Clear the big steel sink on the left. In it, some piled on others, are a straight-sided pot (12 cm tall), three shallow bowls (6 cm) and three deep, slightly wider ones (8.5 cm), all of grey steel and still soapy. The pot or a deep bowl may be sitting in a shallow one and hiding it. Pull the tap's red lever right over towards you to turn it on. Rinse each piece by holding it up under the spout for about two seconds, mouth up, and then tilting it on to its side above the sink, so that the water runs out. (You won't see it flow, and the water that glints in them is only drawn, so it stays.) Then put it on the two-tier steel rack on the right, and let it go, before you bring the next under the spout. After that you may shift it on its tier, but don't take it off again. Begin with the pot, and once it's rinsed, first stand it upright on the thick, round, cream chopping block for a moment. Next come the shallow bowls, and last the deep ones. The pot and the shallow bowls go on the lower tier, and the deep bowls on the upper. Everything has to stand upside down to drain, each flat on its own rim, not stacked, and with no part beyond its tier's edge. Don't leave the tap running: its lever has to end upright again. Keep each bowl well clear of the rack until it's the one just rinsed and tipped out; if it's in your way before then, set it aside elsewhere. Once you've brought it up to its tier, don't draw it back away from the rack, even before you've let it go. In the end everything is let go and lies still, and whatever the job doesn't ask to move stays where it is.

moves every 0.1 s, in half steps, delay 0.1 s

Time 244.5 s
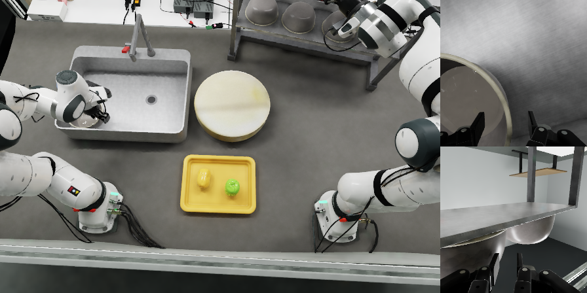C569 R595661473444492582417501444026e633636308 L363786394492600503592509461059e362635311

R507502518
R507502512
R504502508
R504502506
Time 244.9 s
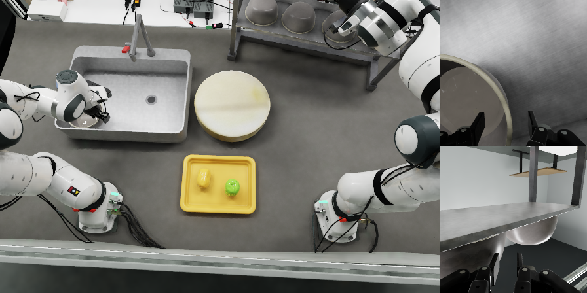C569 R596661475444492582417501444026e634637310 L363786394492600503592509462059e362635311

R504502504
R504502504
R504502504
R504502504
R504502504
R504500502
hold
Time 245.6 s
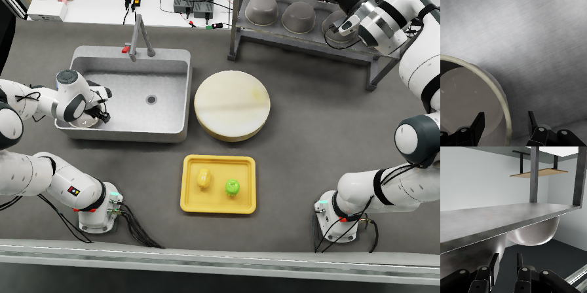C569 R596661476444493583417501444026e634637310 L363786394492600503592509461059e362635311

hold
hold
R492500472 L498500498500500500460
R486500443 L498500498500500500460
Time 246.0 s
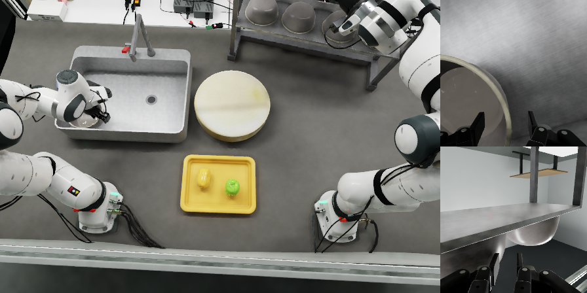C569 R596661476444493583417500444026e634637310 L363786394492600503592509461059e362635311

R481500425 L498500498500500500460
R472500400496500502500 L498500498500500500460
R467500382494498504500 L498500498500500500473
R467500382494498506500 L498500498500500500482
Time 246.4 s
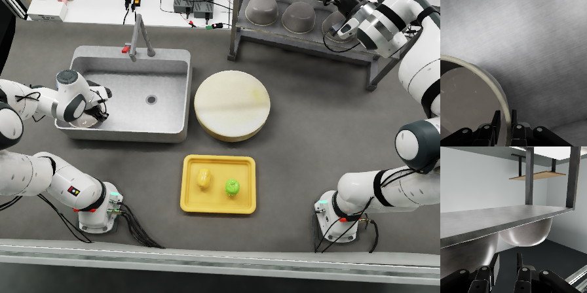C569 R593662471444495582417500444026e633636305 L363786394492600503592509461013e362635311

R455508385491494511500 L498500498500500500493
R447516389485492513500 L498500498500500500493
R456516411487492513500 L498500498500500500493
R447522421481488515500
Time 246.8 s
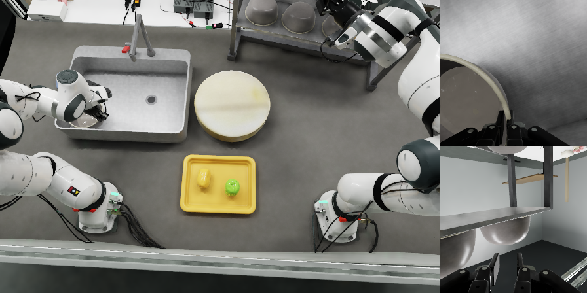C569 R587663459441498581420494441026e631635295 L363786394492600503592509461008e362635311

R439528428475482518500
R450524441479484513500
R444524441479482513500 L502470498
R440526442477482515500 L506440500500504500493
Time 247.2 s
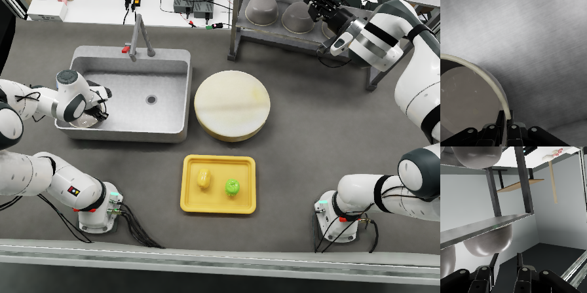C569 R579666452436502576425481437026e630635291 L363786394492600503592509462008e362635311

R442524443479482515500 L510428499
R434526440475478518500 L526408506504514498493
R428528438473476520500 L538398506506522498493
R440524444477478517500 L536412504506522498493
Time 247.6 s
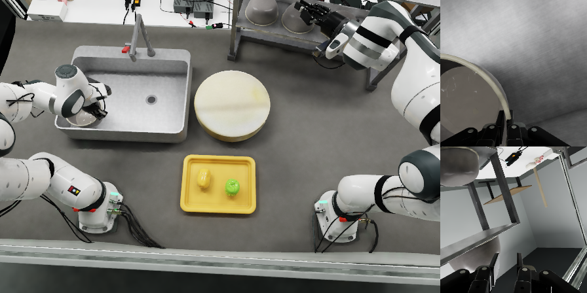C569 R570669448429507571432467435026e630635291 L364779393491600500591508458008e359636304

R439526446477478517500 L548414501506526500493
R437528448477478517500 L556418501506532500493
R439530450477478517500 L560422502504534500493
R435532452475478518500 L568420504504538500493
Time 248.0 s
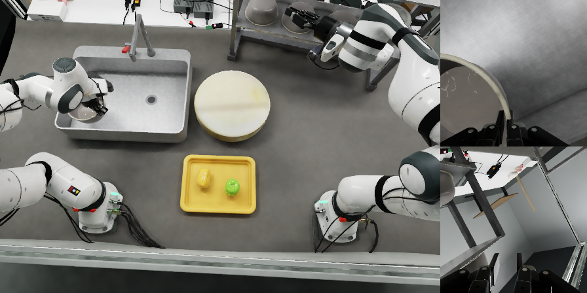C569 R562672443423509563441453434026e630635291 L370769393492600502584508447008e354637294

R433534452473476518500 L574418503504538500493
R435532454475478518500 L572420502504536498493
R433534454473476518500 L578420503502538496493e450520477
R431534452473476520500 L582420503502540496493
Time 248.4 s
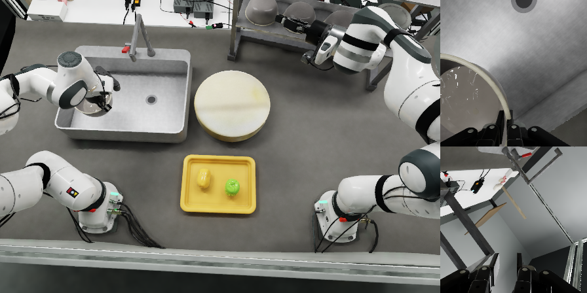C569 R553676439417510554452440436026e630635293 L379759394491600505573510432008e349639289

R435530454475478518500 L578426503502536496493
R433530454475476520500 L585432509502538496493
R429528454473476520500 L587436513500540496493
R435524458475478518500 L581444515500536496493
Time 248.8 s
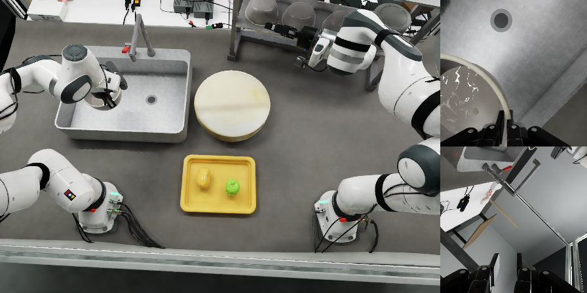C569 R544680434411509544463428441026e630635297 L390750395493600507558510419008e346640289

R433524458475478518500 L586450523500536498493
R431522458473476520500 L590456528500536500493
R434518462475478520500 L586464533500534500493
R427522460471476522500 L589474541498534502493
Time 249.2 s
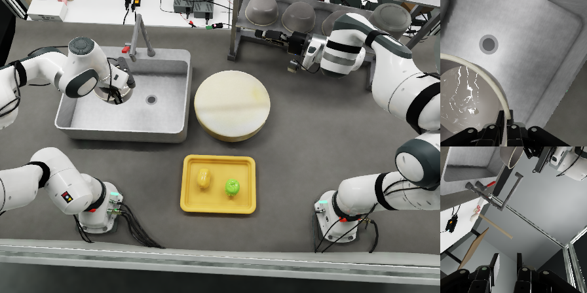C569 R535684429406507535475418449026e629636301 L401744397497600509542509410008e345640292

R419524459469474524500 L591482546498536502493
R436516466477478519500 L571488542498526502493
R432518466475478520500 L571492546498524502493
R428518464471476524500 L573494550500524502493
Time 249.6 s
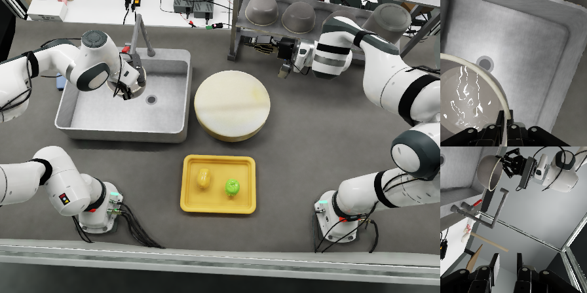C569 R526689425403503524487409460026e628637307 L412741401497600509526509404008e350638299

R440510468477480519500 L561494544500520500493
R434514466475478522500 L544496535502512500493
R428514464471478524500 L528496524
R440508470477482521500 L519496517
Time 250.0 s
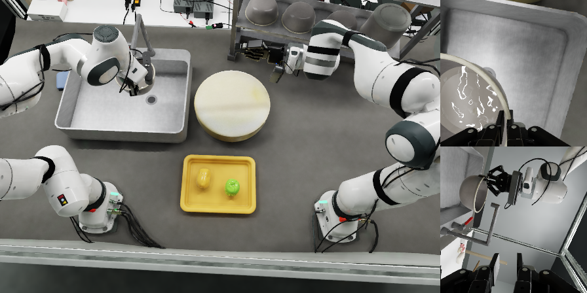C569 R517692420401498514498404472026e627638314 L418741405496600508516509402008e355636305

R434510468473480524500 L517494513
R428510466470480526500 L517492513
R442504474475484524500 L517492513
R434508472474484526500 L517492513
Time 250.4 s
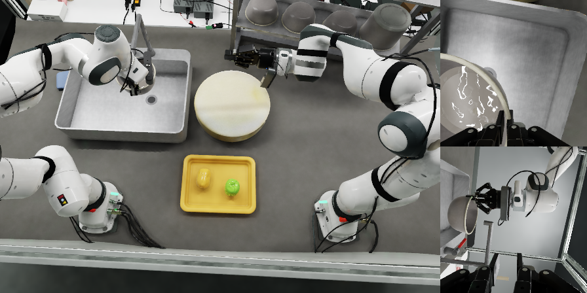C569 R508696416400492504507401486026e625641322 L418741406496600508516509402008e356636305

R428508470470482528500 L517492511
R442500478476486526500 L517492511
R434504476472484526500 L517494509
R434502476470484528500 L514496507
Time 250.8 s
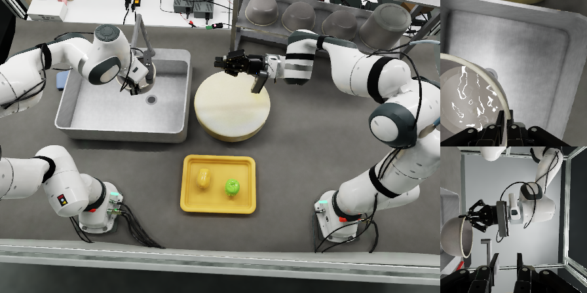C569 R499700411401485496515401500026e622645330 L419741406497600509516509402008e356636305

R443498480474488526500 L514496507
R445498481476490526500 L512496507
R451496485477490523500 L512496507
R455492487479492521500 L512496507
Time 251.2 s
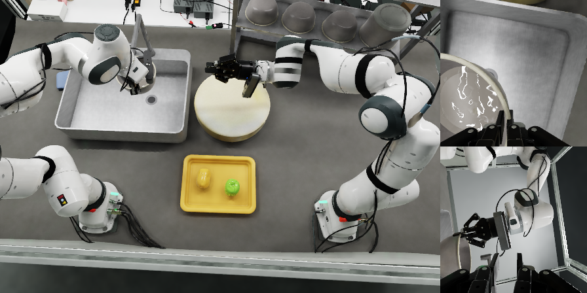C569 R491704407403477490522403514026e619650338 L419741406497600509516509402008e356636306

R463490490483494519500 L512496507
R469488492485496519500 L512496507
R475486492487496517500 L512498505
R477486491487498517500 L508500503
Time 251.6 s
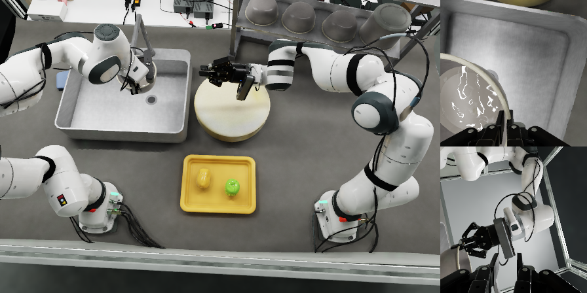C569 R486706405405471487525406522026e617655343 L420740407498600509516509402008e356636306

R480484493487498515500 L504502504
R479484491489498515500
R477484491489498515500
R482484493491500515500
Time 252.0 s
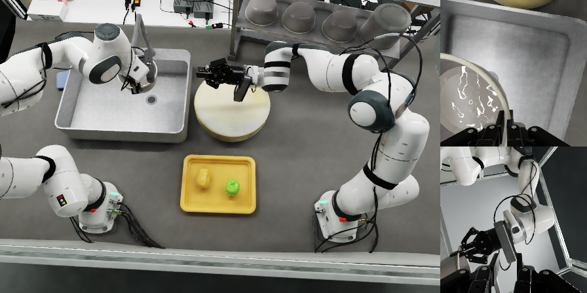C569 R483706404406468486527408527026e616657345 L420740407498600509516509402008e356636306

R486484495493502512500
R492482498493502512500
R496480498495504512500
R496478498495504510500
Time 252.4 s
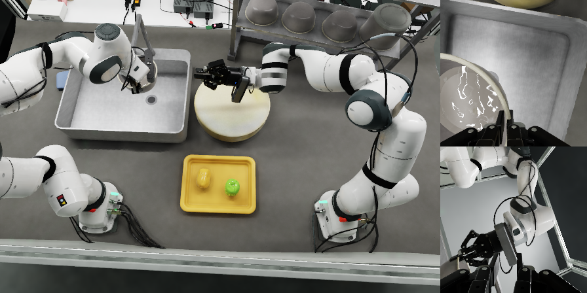C569 R481707404407467485528409530026e615659347 L420741407498600509516509402008e356636306

R498480498497504510500
R498480498497504510500
R498480498497504510500
R498480498497504510500
R498480496497504510500
R498480496497504510500
R498486496497504508500
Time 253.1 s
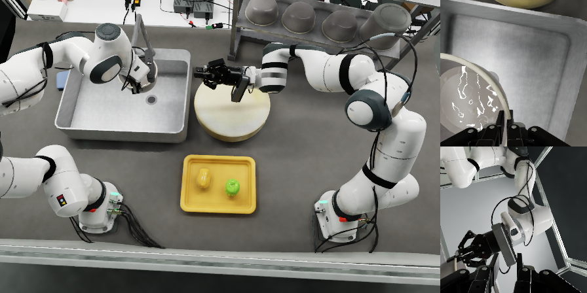C569 R481706404407465486529409530026e615659347 L420741407498600509516509402008e357636307

R498488496498502506500
R498490496498502506500
R498490496498502506500
R498490496498502506500
R498490496498502506500
R498490496498502506500
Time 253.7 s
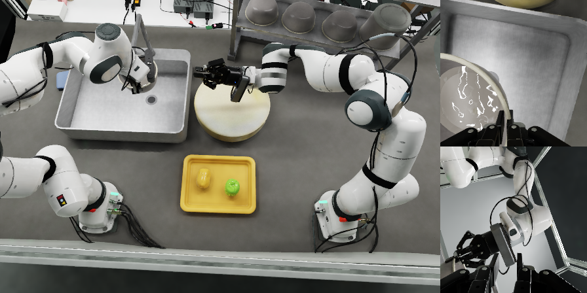C569 R481705404407465486530410531026e615659347 L420741407498600509516509402008e357636307

R500492496498502506500
R500496496
Re494496492
Re494496492
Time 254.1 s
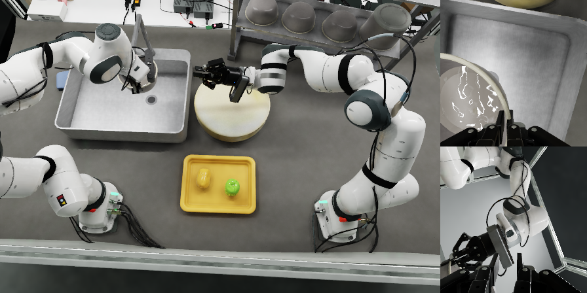C569 R481704404408462487532411532026e614659347 L420741407498600509516509402008e357636307

R504502498
R504502498
R504502500
R506502500
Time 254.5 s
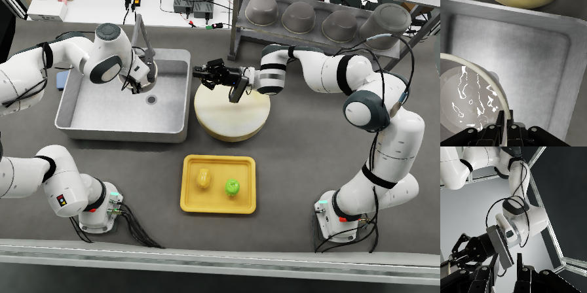C569 R480704404409462487533411532026e614659347 L420741407498600509516509402008e357636307

R506502500
R506502500
R506502500
R506500500502502498534 L514510475505504510493
R504500500502502498534 L529522454509508519493
R504500498502502498533 L538530438514510527493
R504498496502502500520 L538536430522514539493
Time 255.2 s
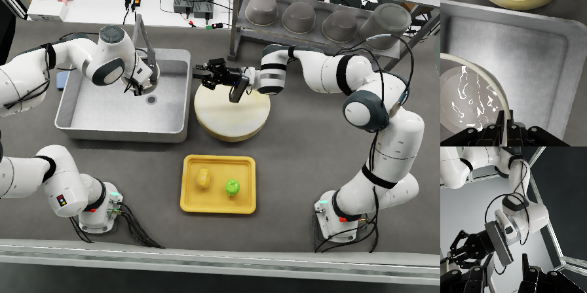C569 R481705404408462487533411532046e613659347 L424742404496599510514511402008e358636306

R504498496502502500507 L534536432527516546493
R504498496 L521526447529516550493
R504500496 L514518461531516554493
R504500496 L503506484533516554493
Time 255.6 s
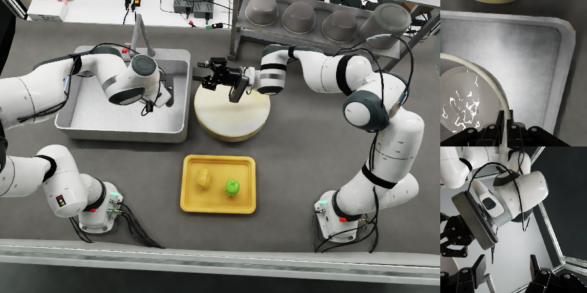C569 R481705404409461488533411532060e613659346 L432746393478595522504523403008e362635305

R504500494 L496496498533516554493
R504500494 L495484510535514554493
R504500494 L495476518535514554493
R504500496 L497468524537514554493
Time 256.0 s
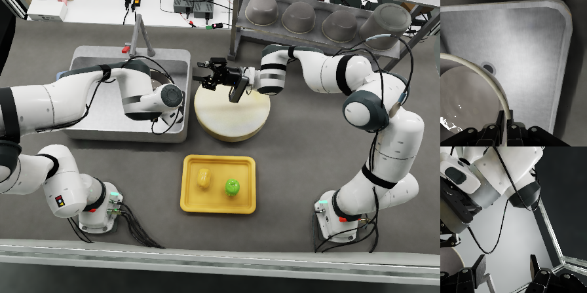C569 R480705404409461488533411532060e613659346 L433747389458583536489535407008e371634306

R504500496 L498464528537514554493
R504500496 L496458530537516554493
R504498494 L496454532537516552493
R504498494 L494446534537516552493
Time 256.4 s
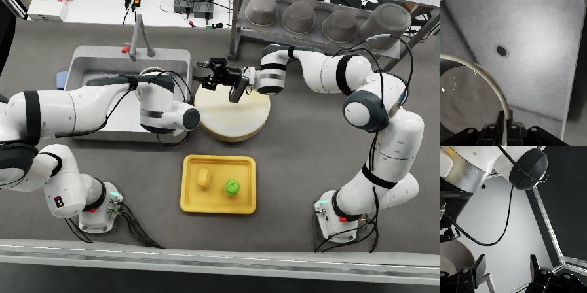C569 R480705404409461488533411532060e613659346 L432743389443565551473544414008e380635308

R504498494 L494442536537516552493
R504500496 L494438538539516552493
R504500496 L496436538539516552493
R504498496 L498436536539518552493
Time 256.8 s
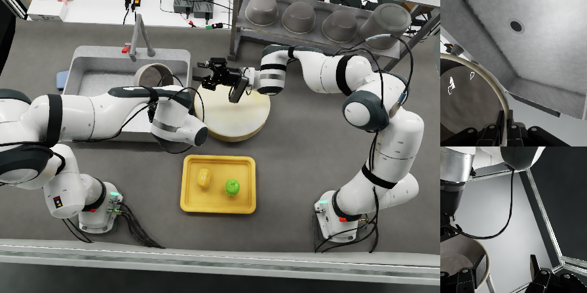C569 R480705404409461488533411532060e613659346 L431736392434542563456547423008e388636310

R504498496 L500434534539518552493
R504498496 L500434532539518552493
R504498496 L500434532539518550493
R504498496 L502436530537520550493
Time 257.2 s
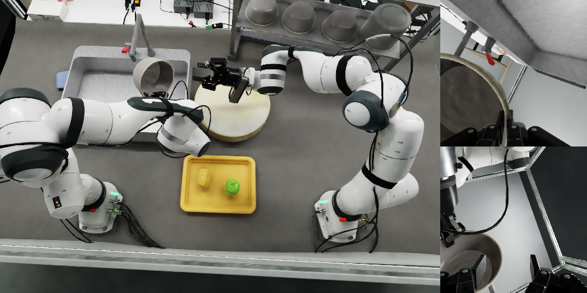C569 R481705404409461488533411532060e613659346 L429729395432515572440545434008e396638311

R504498496 L500436528537520550493
R476486499 L501452520528518538493
R446476501 L503466512520514525493
R440478504 L504476508513512513493
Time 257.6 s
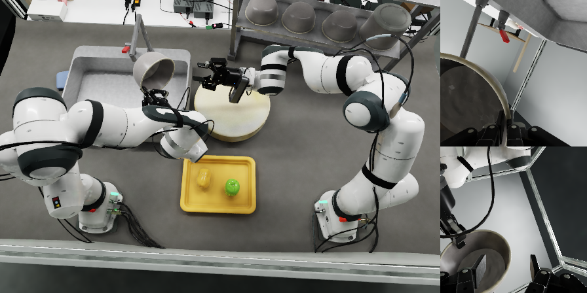C569 R480704404409461488534411531060e613659346 L429723398435492576428539443008e402640313

R421476511 L506474508511510509493
R411474518 L504474508510510507493
R425482525 L504474508510508507493
R422484531 L504476506510508505493
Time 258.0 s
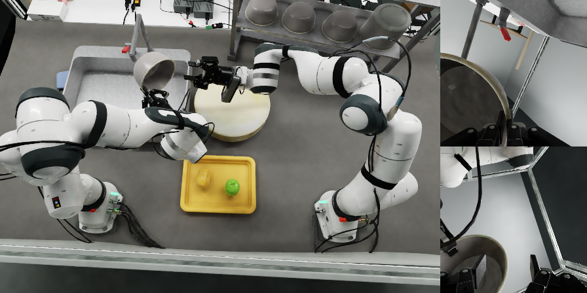C569 R471699401408462487533410529060e609659344 L429723398436490576427538443008e403640313

R424490537494498498500 L504476508510508505493
R436494538492498500500 L504476508510510505493
R438496540492500500500 L504476508510510505493
R444498538492500500500 L504476508510510505493
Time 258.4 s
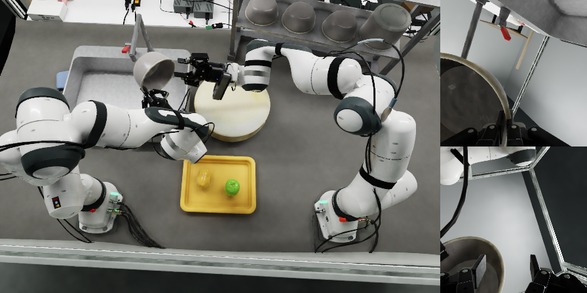C569 R463696402408463487533410528060e606661345 L429723398436490576427538443008e403640313

R446500537492500500500 L504476506510508505493
R454500535492500500500 L504478506510508505493
R458500535492500500500 L502482504508508505493
R462502534492500500500 L502484504506508504493
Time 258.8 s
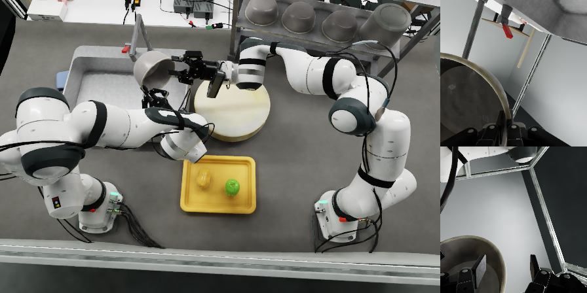C569 R458694403408462487533410528060e603664346 L429721399436488576426538445008e403640313

R464502536492500498500 L502486504506508504493
R464502534492500498500 L502486504506506504493
R464504534494498498500 L502486504506506504493
R468504532494498498500 L502486504506506504493
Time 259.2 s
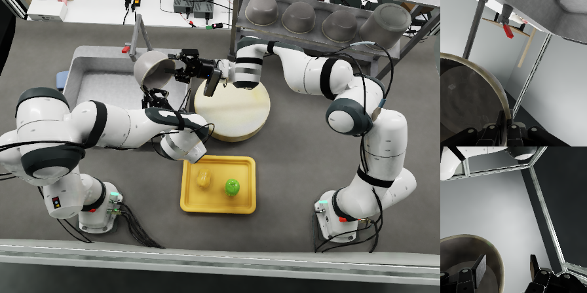C569 R455693404408462487533410528060e601665346 L429721399437488576426538445008e403640313

R474508530494498498500 L502486504506506504493
R478512527494498498500 L502486504506506504493
R482514527494498498500 L500488502504506504493
R484514525494498498500 L500492500
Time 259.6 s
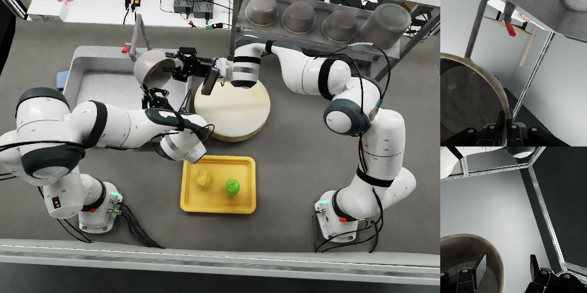C569 R453692405408462487533410528060e600666347 L430720399438486577425538447008e403640313

R486514525494498498500 L498496500
R486514525494498498500 L498496500
R486512525494498498500 L498496500
R486512525 L498496500
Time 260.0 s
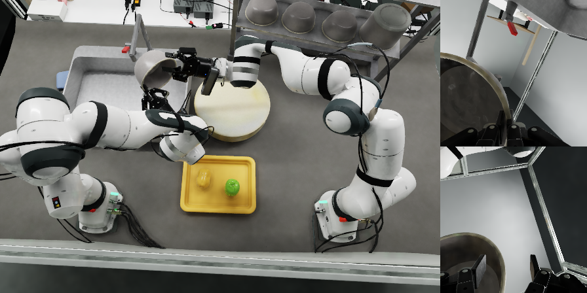C569 R453692405409462487534410529060e600667347 L430720399439485578423538448008e403640313

R485512523 L498496500
R485512523 L498496500
R485512523 L498496500
R485512523 L498496500
R485512523 L498496500
R487510521 L498496500
R489502517
R493496508
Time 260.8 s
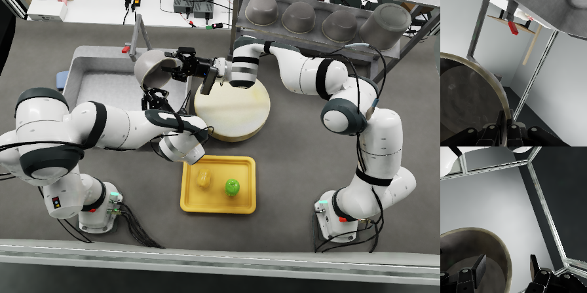C569 R452694407408462489533411532060e599669348 L430720399439484578423538448008e403640313

R496492502
R498490498
R498490498
R498492498
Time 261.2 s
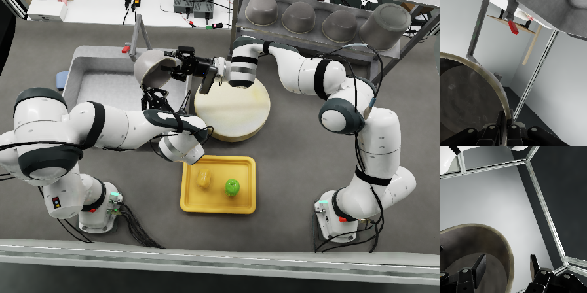C569 R452695409409461489534411532060e599670349 L430719399439485578424538448008e402640313

R500492498
R500494496
R500494496
R500494496
R500494496
R500494496
R500492498
R502494502
R502496502
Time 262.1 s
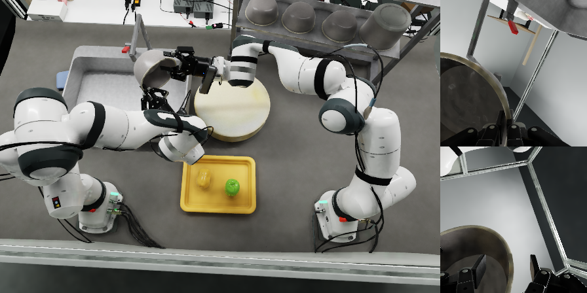C569 R451694408408462487533411531060e599670349 L430719399439485578424538448008e402640313

R504498502
R504500502
R504500502
R504500502
R504500502
R504500502
R504500502
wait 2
